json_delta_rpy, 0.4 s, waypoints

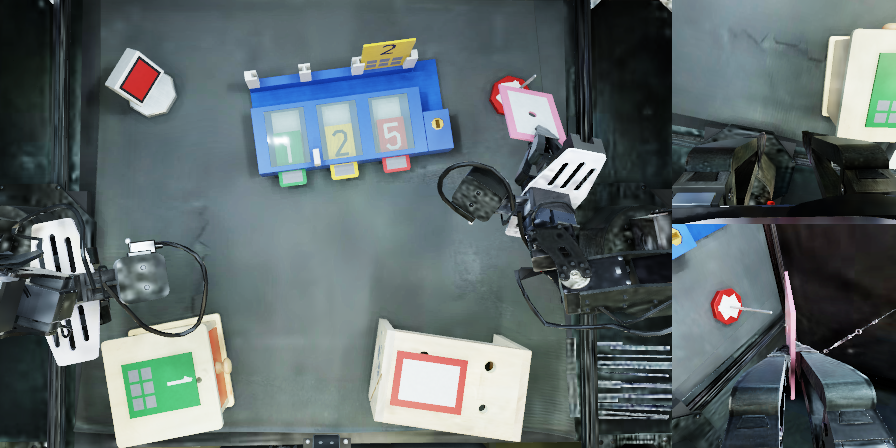R 138 -266 224, 82 -7 -57, 55 -18 82, 3. L -46 283 205, -1 0 -100, -98 -20 0, 29. Camera -1 1 853, 5 -2 -100, 0 -100 2

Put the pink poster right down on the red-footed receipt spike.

{"right": {"position": {"x": 71.4, "y": -42.4, "z": -66.9}, "rotation": {"roll": -6.7, "pitch": -8.5, "yaw": 8.9}, "grip": 0.00}, "left": {"position": {"x": 0.0, "y": 0.2, "z": -0.2}, "rotation": {"roll": 0.1, "pitch": 0.0, "yaw": 0.0}, "grip": 0.47}}
